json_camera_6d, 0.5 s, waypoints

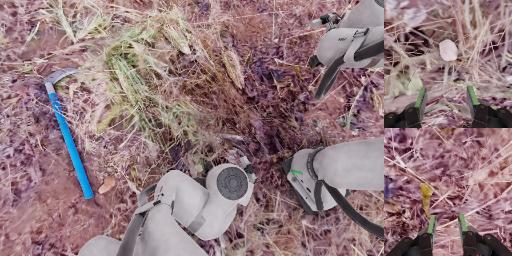R 466 -235 917, 0 21 98, 92 -38 8, 39. L 69 188 846, -5 21 98, 41 89 -18, 64. Camera 933, 0 -20 -98
{"right": {"position": [0.466, -0.235, 0.917], "rotation": [-0.385, -0.903, 0.192, 0.923, -0.378, 0.076], "gripper": 0.039}, "left": {"position": [0.069, 0.188, 0.846], "rotation": [0.910, -0.394, 0.128, 0.412, 0.894, -0.176], "gripper": 0.064}}

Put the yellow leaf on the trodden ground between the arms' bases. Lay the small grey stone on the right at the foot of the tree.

{"right": {"position": [0.464, -0.235, 0.917], "rotation": [-0.388, -0.902, 0.190, 0.922, -0.380, 0.079], "gripper": 0.038}, "left": {"position": [0.090, 0.186, 0.852], "rotation": [0.913, -0.389, 0.121, 0.406, 0.894, -0.190], "gripper": 0.064}}
